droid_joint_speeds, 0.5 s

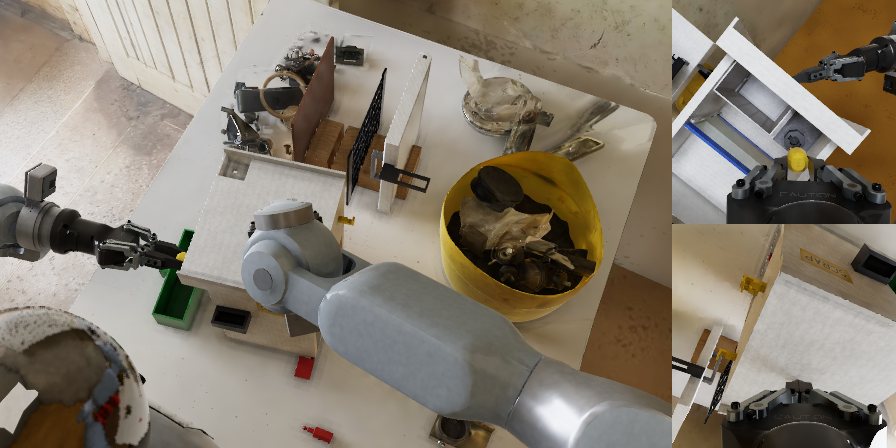R joints -113 -55 104 126 -25 27 -50, 410 52 273, 46 38 -80, -64 77 0, 0. L joints -85 24 136 -109 -79 19 63, 317 170 197, 24 -97 -1, -76 -19 62, 23. Camera 43 -229 1156, 40 22 -89, 47 -88 0

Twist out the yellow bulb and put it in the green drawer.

[0.00, 0.00, 0.00, 0.00, 0.00, 0.00, 0.00, 1.00, 0.31, 0.01, -0.49, -0.20, 0.32, 0.10, -0.26, 1.00]
